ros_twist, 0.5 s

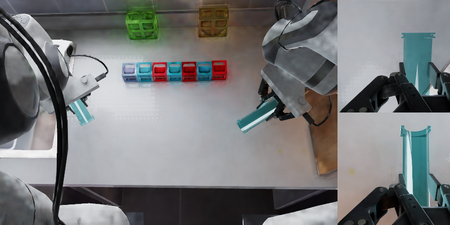R 348 -202 54, -20 36 -91, 84 54 3, 37. L 366 333 51, -11 -8 -99, -55 83 -1, 38. Camera -2 2 912, 37 7 -92, 2 -100 -7

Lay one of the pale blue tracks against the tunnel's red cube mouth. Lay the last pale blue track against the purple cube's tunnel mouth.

right_twist: {linear: {x: 0.100, y: -0.010, z: 0.002}, angular: {x: 0.00, y: 0.00, z: -0.38}}
right_gripper: {position: 0.000}
left_twist: {linear: {x: 0.062, y: -0.016, z: 0.001}, angular: {x: -0.01, y: -0.01, z: 0.47}}
left_gripper: {position: 0.000}
